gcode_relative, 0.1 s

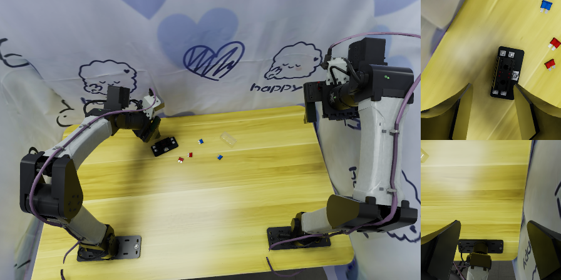R 278 -350 298, 46 0 -89, 3 -100 1, 87. L 387 168 96, 37 -57 -73, -82 -57 4, 53. Camera -82 -22 870, 47 -2 -88, -5 -100 -1

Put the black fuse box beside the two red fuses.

T2 G91 G1 X-3.6 Y-3.6 Z-8.2 A-0.1 B0.0 C-1.0 S52.0
